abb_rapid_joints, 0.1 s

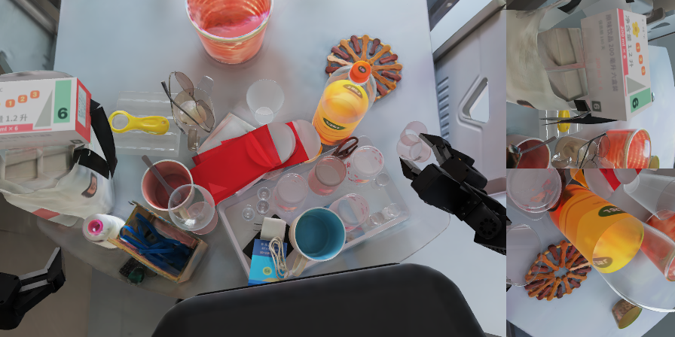R joints -63 -90 120 -134 -36 15 -35, 324 -294 157, 78 18 -60, 56 -63 53, 42. L joints 61 13 43 -158 29 46 -24, 250 337 258, 77 -20 -60, -25 -97 0, 107. Camera 159 20 898, 23 -3 -97, -14 -99 0
T_ROB_R: MoveAbsJ [-63.1,-89.8,120.0,-133.7,-35.5,15.2,-35.1], vmax, fine, tool0;
T_ROB_R: g_MoveTo 42.0;
T_ROB_L: MoveAbsJ [60.6,13.1,42.7,-157.7,28.6,46.0,-24.2], vmax, fine, tool0;
T_ROB_L: g_MoveTo 106.6;

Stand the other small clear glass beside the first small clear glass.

T_ROB_R: MoveAbsJ [-62.1,-89.4,121.0,-130.5,-39.0,9.0,-36.8], vmax, fine, tool0;
T_ROB_R: g_MoveTo 31.4;
